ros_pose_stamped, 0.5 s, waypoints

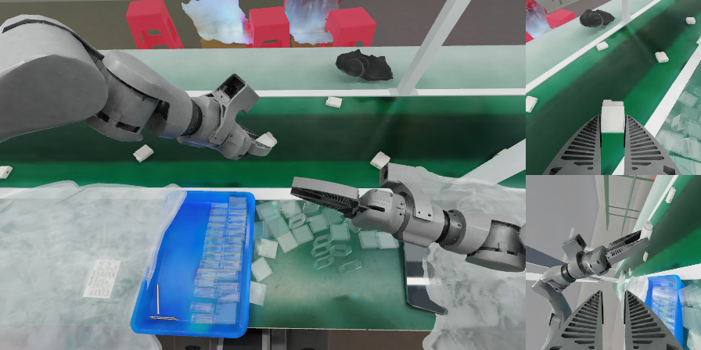R 524 -118 201, 28 96 2, 17 -3 -99, 36. L 676 -37 148, 44 -43 -79, -75 -66 -6, 41. Camera 317 -57 585, 52 2 -85, 2 -100 -2
right_pose: {position: {x: 0.5242, y: -0.1181, z: 0.2006}, orientation: {x: -0.700, y: 0.042, z: -0.162, w: 0.694}}
right_gripper: {position: 0.0360}
left_pose: {position: {x: 0.6763, y: -0.0372, z: 0.1482}, orientation: {x: 0.857, y: -0.400, z: 0.305, w: 0.107}}
left_gripper: {position: 0.0411}

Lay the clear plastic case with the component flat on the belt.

right_pose: {position: {x: 0.5244, y: -0.1181, z: 0.2013}, orientation: {x: -0.700, y: 0.041, z: -0.163, w: 0.694}}
right_gripper: {position: 0.0373}
left_pose: {position: {x: 0.7087, y: -0.0608, z: 0.0936}, orientation: {x: 0.911, y: -0.277, z: 0.294, w: 0.081}}
left_gripper: {position: 0.0361}
